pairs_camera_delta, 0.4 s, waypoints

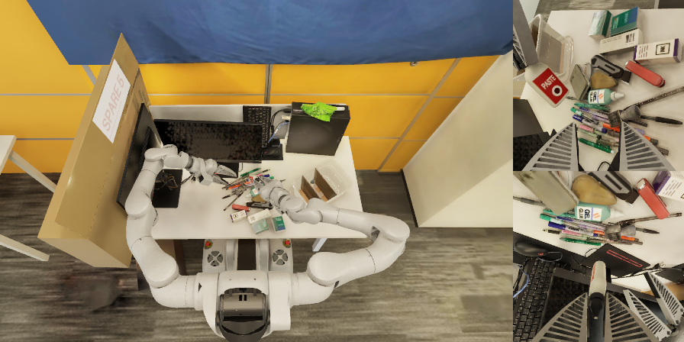R 6 44 1424, -44 -32 84, -83 50 -25, 19. L -131 38 1498, 69 29 66, -65 66 38, 54. Camera 1473, 1 -49 -87

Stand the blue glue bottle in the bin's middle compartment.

R: position x=+96 y=-52 z=+5 rotation rx=-12.8 ry=+7.5 rz=-2.6 grip=-4 | L: position x=+36 y=+11 z=+16 rotation rx=+16.0 ry=+3.3 rz=+21.9 grip=+1
